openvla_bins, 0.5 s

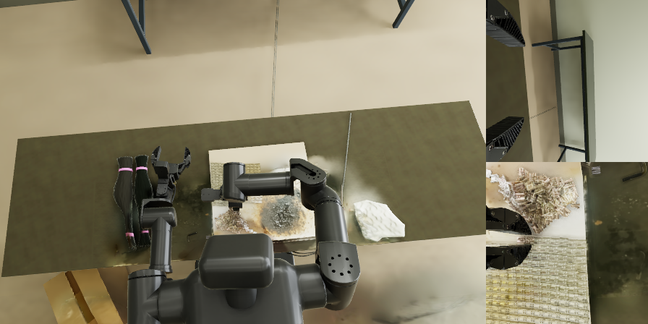R -28 182 1383, 1 32 95, -1 -95 32, 16. L -296 -68 1370, 3 -82 57, 100 3 -1, 105. Camera 1411, -2 -32 -95

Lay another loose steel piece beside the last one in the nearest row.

128 124 110 128 129 128 93 128 128 128 128 128 128 255
